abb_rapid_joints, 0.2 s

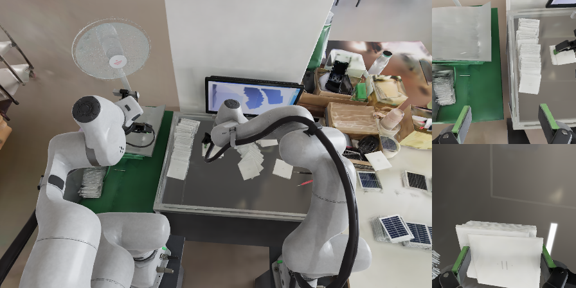R joints 7 43 28 -104 -13 146 33, 540 86 15, -5 21 -98, 11 -97 -21, 90. L joints 6 -62 7 -161 2 127 11, 349 368 382, 48 1 -88, 1 -100 0, 91. Camera -182 33 1145, 55 3 -83, 10 -99 3
T_ROB_R: MoveAbsJ [6.6,43.2,28.4,-103.8,-12.7,146.0,33.3], vmax, fine, tool0;
T_ROB_R: g_MoveTo 90.5;
T_ROB_L: MoveAbsJ [6.0,-62.3,6.8,-160.9,1.8,127.0,10.7], vmax, fine, tool0;
T_ROB_L: g_MoveTo 90.7;

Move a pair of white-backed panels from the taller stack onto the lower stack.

T_ROB_R: MoveAbsJ [10.2,41.6,25.7,-102.2,-14.5,140.3,36.2], vmax, fine, tool0;
T_ROB_R: g_MoveTo 90.3;
